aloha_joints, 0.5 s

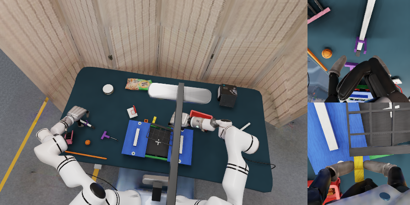R joints 81 -73 -19 -65 -112 52 35, 418 -89 133, -7 4 -100, 28 96 1, 13, tips 14 97 113, 4 114 148, -8 77 94, -25 82 78, -43 75 77. L joints -43 -74 35 -42 83 55 -43, 427 488 75, -16 -40 -90, 98 -20 -8, 57, tips 23 87 128, 44 135 145, 34 76 79, 51 74 70, 61 80 51. Camera 14 26 1205, 46 3 -89, 10 -99 2
[-0.753, -1.291, 0.609, -0.730, 1.440, 0.967, -0.747, 0.57, 0.023, 0.087, 0.128, 0.044, 0.135, 0.145, 0.034, 0.076, 0.079, 0.051, 0.074, 0.070, 0.061, 0.080, 0.051, 1.409, -1.276, -0.332, -1.141, -1.958, 0.912, 0.612, 0.13, 0.014, 0.097, 0.113, 0.004, 0.114, 0.148, -0.008, 0.077, 0.094, -0.025, 0.082, 0.078, -0.043, 0.075, 0.077]

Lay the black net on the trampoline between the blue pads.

[-0.753, -1.291, 0.609, -0.730, 1.440, 0.967, -0.747, 0.63, 0.023, 0.088, 0.127, 0.044, 0.135, 0.145, 0.034, 0.076, 0.079, 0.051, 0.074, 0.070, 0.061, 0.080, 0.051, 1.429, -1.387, -0.383, -0.954, -2.063, 1.042, 0.722, 0.00, 0.014, 0.096, 0.113, 0.004, 0.114, 0.148, -0.008, 0.077, 0.094, -0.025, 0.082, 0.078, -0.043, 0.075, 0.077]
